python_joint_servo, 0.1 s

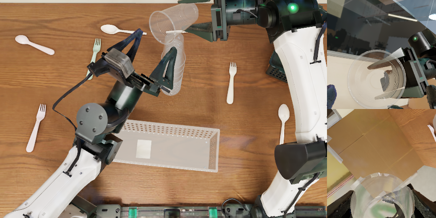R joints 12 110 123 -56 -64 84, 413 -16 399, 14 94 -31, -59 -17 -79, 54. L joints -31 68 39 52 3 -18, 332 48 415, 77 -50 39, -62 -74 26, 89. Camera 25 35 904, 33 -1 -94, 0 -100 1
right.servo_j([0.211, 1.920, 2.148, -0.969, -1.110, 1.459])
right.gripper.move(0.054)
left.servo_j([-0.544, 1.180, 0.686, 0.914, 0.050, -0.318])
left.gripper.move(0.089)

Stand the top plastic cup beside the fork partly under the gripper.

right.gripper.move(0.053)
left.servo_j([-0.543, 1.255, 0.759, 0.889, 0.047, -0.302])
left.gripper.move(0.091)
